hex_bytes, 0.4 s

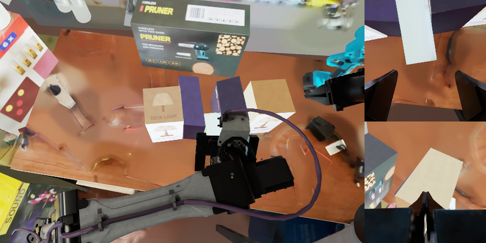R 356 517 286, -12 89 43, 23 45 -86, 0. L 103 561 135, 4 69 72, 100 -1 -5, 87. Camera 708, 0 93 37, 100 0 0

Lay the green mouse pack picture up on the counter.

81F84B8A97B5771904FFF7F27D492986F7F87A4000
